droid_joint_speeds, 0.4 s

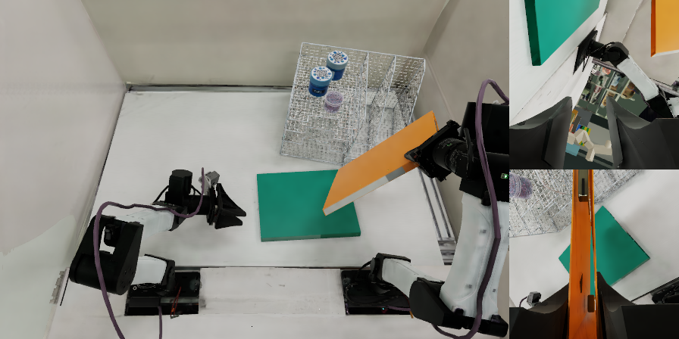R joints -10 63 103 -85 -1 41, 207 -312 367, 70 -11 -70, -58 -67 -47, 14. L joints -14 76 19 13 63 -65, 170 89 105, 9 -95 -31, 28 -27 92, 37. Camera -170 42 953, 51 0 -86, -1 -100 -1

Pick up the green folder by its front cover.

[-0.09, 0.13, 0.34, 0.08, 0.04, -0.60, 1.00, -0.27, 0.40, -0.24, 0.87, -0.19, -0.01, 0.53]
